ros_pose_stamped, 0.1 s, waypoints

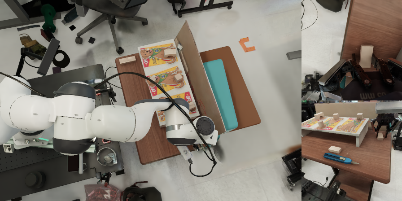R 694 -204 12, 0 1 -100, -29 96 1, 45. Camera 459 -324 1159, 7 30 -95, 98 -21 1
pose: {position: {x: 0.6935, y: -0.2041, z: 0.0122}, orientation: {x: -0.147, y: 0.989, z: 0.003, w: 0.003}}
gripper: {position: 0.0447}

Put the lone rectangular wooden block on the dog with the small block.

pose: {position: {x: 0.6879, y: -0.1967, z: 0.0968}, orientation: {x: -0.148, y: 0.989, z: 0.003, w: -0.003}}
gripper: {position: 0.0001}
